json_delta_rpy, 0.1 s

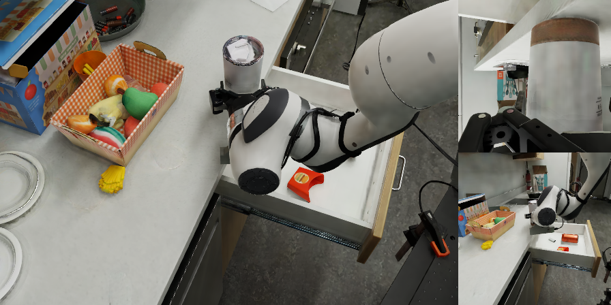R 687 -86 272, 62 -71 -33, 75 66 0, 88. Camera 274 493 1041, 35 -44 -83, -79 -62 0

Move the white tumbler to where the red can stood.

{"arm": {"position": {"x": 1.7, "y": -2.7, "z": -1.0}, "rotation": {"roll": -0.1, "pitch": 0.2, "yaw": 0.0}}}
